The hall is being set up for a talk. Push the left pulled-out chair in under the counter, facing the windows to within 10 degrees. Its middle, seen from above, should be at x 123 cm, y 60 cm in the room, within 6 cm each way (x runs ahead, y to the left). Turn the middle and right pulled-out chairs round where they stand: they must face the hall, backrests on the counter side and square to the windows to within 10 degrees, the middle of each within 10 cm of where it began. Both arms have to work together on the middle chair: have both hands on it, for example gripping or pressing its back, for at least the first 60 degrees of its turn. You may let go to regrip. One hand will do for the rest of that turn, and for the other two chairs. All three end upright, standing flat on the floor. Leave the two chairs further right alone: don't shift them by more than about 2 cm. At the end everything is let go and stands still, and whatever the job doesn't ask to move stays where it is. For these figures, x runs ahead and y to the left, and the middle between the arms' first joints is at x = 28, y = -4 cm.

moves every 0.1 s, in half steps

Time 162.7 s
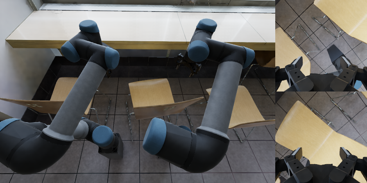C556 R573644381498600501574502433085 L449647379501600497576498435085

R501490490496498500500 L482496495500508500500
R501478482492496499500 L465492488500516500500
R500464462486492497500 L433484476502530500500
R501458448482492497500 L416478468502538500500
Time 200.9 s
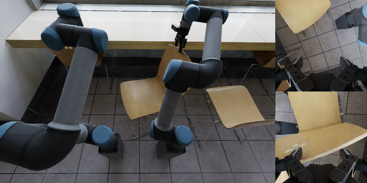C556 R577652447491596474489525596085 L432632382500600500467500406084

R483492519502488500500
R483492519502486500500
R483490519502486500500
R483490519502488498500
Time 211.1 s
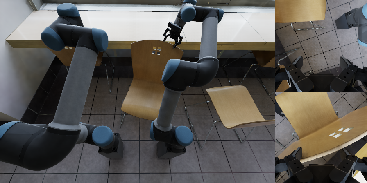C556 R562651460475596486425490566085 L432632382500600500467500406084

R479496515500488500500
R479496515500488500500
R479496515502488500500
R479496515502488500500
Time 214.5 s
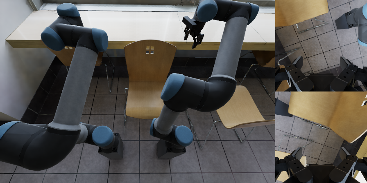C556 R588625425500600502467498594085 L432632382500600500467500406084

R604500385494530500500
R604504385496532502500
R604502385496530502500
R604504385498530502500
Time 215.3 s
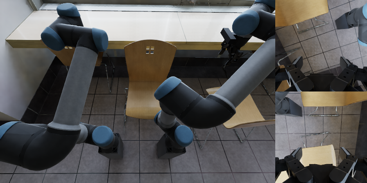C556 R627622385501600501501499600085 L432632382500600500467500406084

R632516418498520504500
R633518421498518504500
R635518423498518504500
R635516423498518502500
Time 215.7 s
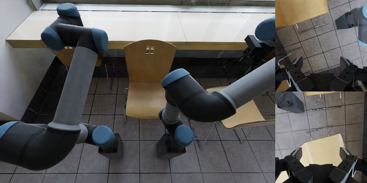C556 R651623371501600501512499599085 L432632382500600500467500406084

R637514425500520502500
R637514423500520502500
R637514423500520504500
R637516423500518504500
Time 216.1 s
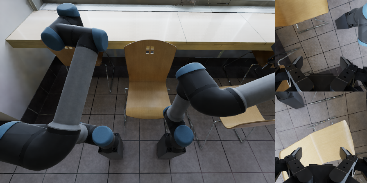C556 R676624357501600501524499597085 L432632382500600500467500406084

R637518423502516502500
R637522423506516502500
R637524423510516501500
R637526425512516503500
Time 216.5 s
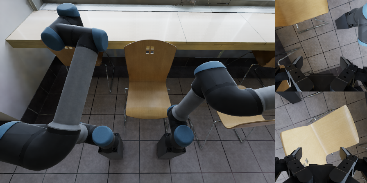C556 R700626343502600505533494594085 L432632382500600500467500406084

R635526425512516501500
R637526423512516503500
R635526423512516501500
R637528423512514501500
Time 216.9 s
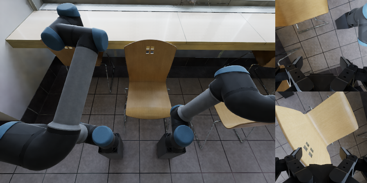C556 R725628329504599512541487590085 L432632382500600500467500406084

R635530423512514501500
R621528432510514503500
R604526441508512503500
R575522457506510502500
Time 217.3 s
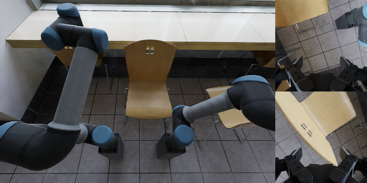C556 R745630318507598518547481586085 L432632382500600500467500406084

R558522464506508502500
R529520480504504504500
R515518491
R502516498
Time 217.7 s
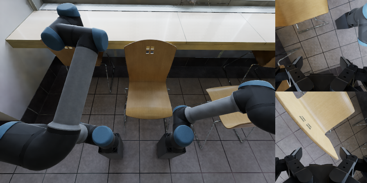C556 R751630315507598519549480585085 L432632382500600500467500406084

R504516498
R502516496
R502516496
R502512498
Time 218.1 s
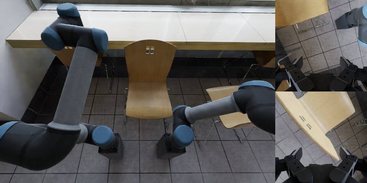C556 R751632315506598519549480585085 L432632382500600500467500406084

R502506500
R500504500
hold
hold
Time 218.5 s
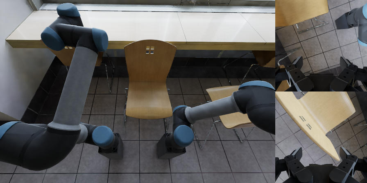C556 R751633315505598519549480585085 L432632382500600500467500406084

hold
hold
R490500497500502502500
R478500495500504506500
R480526495499502514500
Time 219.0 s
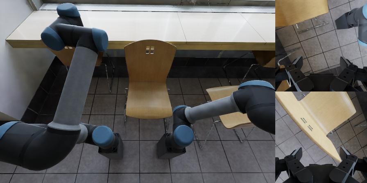C556 R749633314503598519551482584085 L432632382500600500467500406084

R488550497499502518500
R498574500498502524500
R498580502498504526500
R498572506496514526500
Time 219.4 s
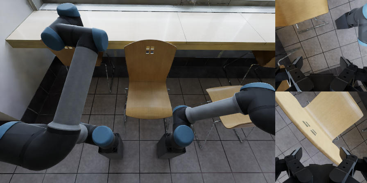C556 R748645314489598518555490583085 L432632382500600500467500406084

R497560508495524522500
R497538508495534514500
R500528506495536510500
R500514504496534506500
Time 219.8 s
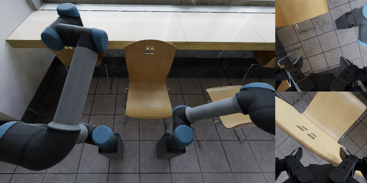C556 R748652315485597518571498570085 L432632382500600500467500406084

R500506502496530506500
R500502502496522506500
R498500502496520504500
R494500498498512502500
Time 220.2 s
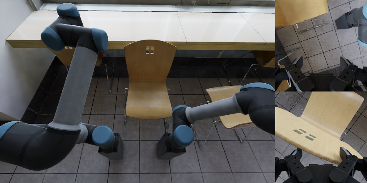C556 R748652315484597517581502559085 L432632382500600500467500406084

R488500495500510500500
R486498493
R484498493500506500500
R485498491500506500500
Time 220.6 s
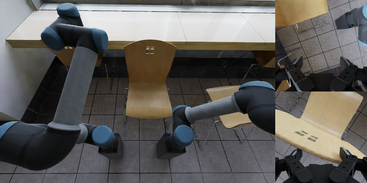C556 R745652314485597518583502556085 L432632382500600500467500406084

R485498491500506500500
R483498489500506500500
R481498487500508500500
R477498484500510500500
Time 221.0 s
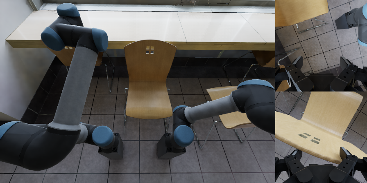C556 R742652313486597519585502552085 L432632382500600500467500406084

R477498484500510500500
R473498484500510500500
R471498484500510500500
R469498484498512500500
